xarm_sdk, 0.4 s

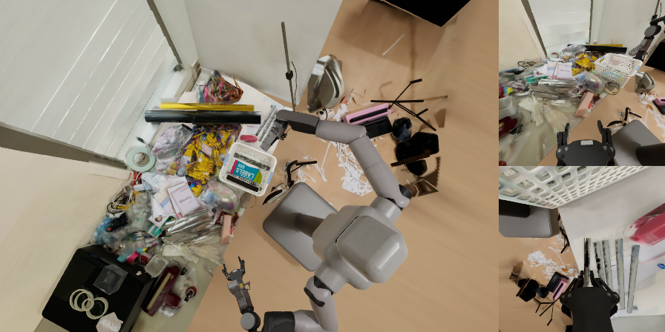R 526 -222 10, -4 1 -100, 100 1 -4, 14. L 259 426 154, 74 -32 -59, -40 -92 -1, 70. Camera 395 158 1406, 10 -10 -99, -74 -68 0
right.set_servo_cartesian([525.7, -222.3, 10.2, -177.6, -0.4, 90.5])
right.set_gripper_position(171)
left.set_servo_cartesian([258.7, 426.0, 153.6, -179.4, -54.0, -24.0])
left.set_gripper_position(850)

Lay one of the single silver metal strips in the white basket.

right.set_servo_cartesian([523.7, -222.3, 14.3, -177.5, -0.3, 90.5])
right.set_gripper_position(0)
